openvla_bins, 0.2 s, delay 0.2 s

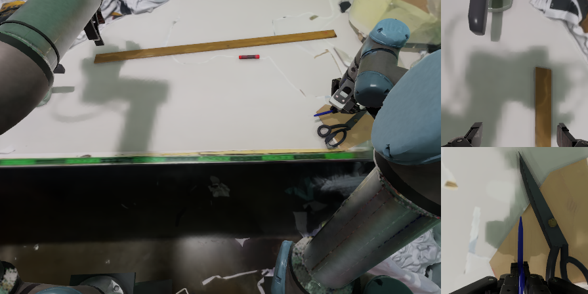R 374 -123 874, -2 42 91, 29 87 -40, 8. L -366 -348 829, -2 42 91, -14 -90 42, 88. Camera 778, 1 -42 -91

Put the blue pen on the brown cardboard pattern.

128 129 131 128 128 128 0 128 128 128 128 128 128 255
